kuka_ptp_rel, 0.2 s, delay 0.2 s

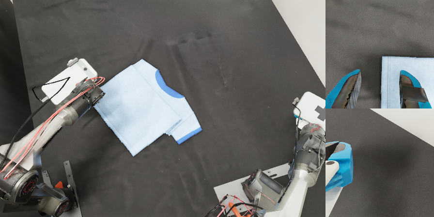R joints -59 52 -27 1 24 136, 234 -509 88, 51 -49 -70, -67 -74 4, 0. L joints 40 93 -64 27 63 57, 341 237 60, 30 29 -91, 58 -81 -7, 56. Camera -23 -18 952, 33 -1 -94, -6 -100 -1

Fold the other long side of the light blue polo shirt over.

L: PTP_REL {A1 -0.06, A2 0.61, A3 0.56, A4 0.33, A5 -1.02, A6 -0.69}
L: GRIP(57.3)
